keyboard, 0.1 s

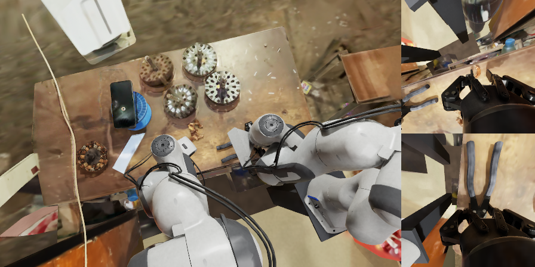R 205 1120 148, 2 100 -1, -38 1 93, 49. L -91 1115 36, 5 98 -17, -99 7 10, 43. Camera 1133, 0 99 16, 100 0 0

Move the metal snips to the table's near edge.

R> x40 L> x1
